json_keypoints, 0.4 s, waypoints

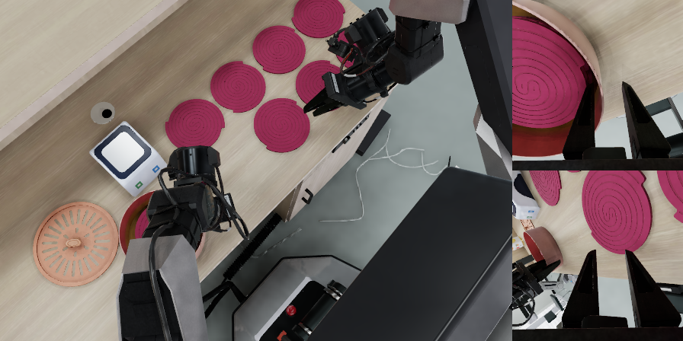R 340 -305 71, 45 55 -70, -44 -55 -71, 26. L 356 -5 37, 11 -6 -99, -52 -86 0, 24. Camera 171 62 856, 21 -24 -95, -75 -66 0
{"right": {"points": [285.7, -371.8, 154.8, 349.8, -292.9, 87.0, 329.7, -318.0, 54.3]}, "left": {"points": [342.6, 2.6, 156.4, 344.5, -24.0, 37.3, 367.3, 14.0, 37.4]}}

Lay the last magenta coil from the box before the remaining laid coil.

{"right": {"points": [285.9, -365.4, 163.6, 349.2, -287.0, 94.6, 328.9, -312.1, 62.5]}, "left": {"points": [343.5, 2.2, 157.4, 346.0, -26.3, 38.7, 369.4, 12.5, 38.5]}}
